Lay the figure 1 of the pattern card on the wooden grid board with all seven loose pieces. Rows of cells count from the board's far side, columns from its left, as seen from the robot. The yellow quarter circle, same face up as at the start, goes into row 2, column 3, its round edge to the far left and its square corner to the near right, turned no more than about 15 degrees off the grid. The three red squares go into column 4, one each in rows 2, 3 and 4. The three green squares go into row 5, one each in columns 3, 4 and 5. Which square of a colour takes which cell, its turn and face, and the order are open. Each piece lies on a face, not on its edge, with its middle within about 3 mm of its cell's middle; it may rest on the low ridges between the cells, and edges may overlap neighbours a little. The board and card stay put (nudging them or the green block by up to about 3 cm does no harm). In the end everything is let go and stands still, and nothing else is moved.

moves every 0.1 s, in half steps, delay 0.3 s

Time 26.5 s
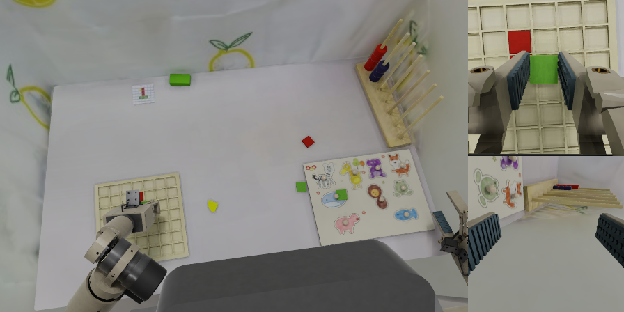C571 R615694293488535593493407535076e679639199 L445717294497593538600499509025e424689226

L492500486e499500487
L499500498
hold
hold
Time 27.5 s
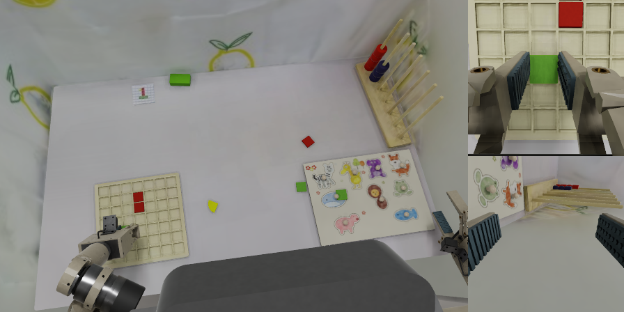C571 R615694293488535593493407535076e679639199 L433719280495594534599500515025e425691212

L499508498
L500504500
L500502500
L500502500500498500514
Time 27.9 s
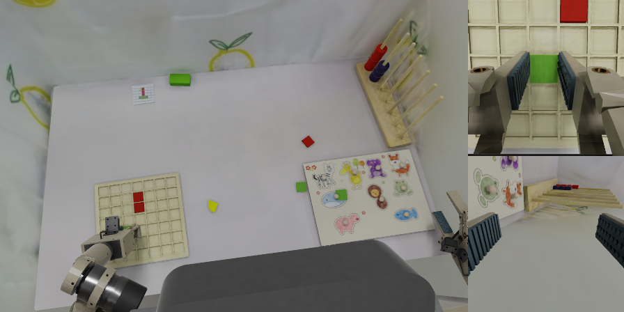C571 R615694293488535593493407535076e679639199 L433722280495594533599500515025e423691209

L500500500500498500512e489502504
L500500500500500500508e489502504
hold
hold
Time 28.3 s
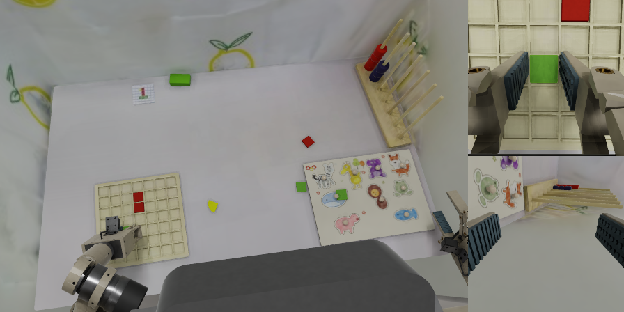C571 R615694293488535593493407535076e679639199 L433723280495594533599500516031e423691209

hold
hold
hold
hold
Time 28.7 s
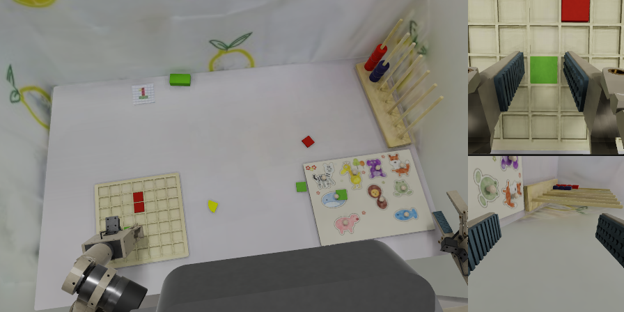C571 R615694293488535593493407535076e679639199 L433723280495594533599500515035e422692210

hold
L500490500
L500480500
L501472502502500499510
L501468502502500499510
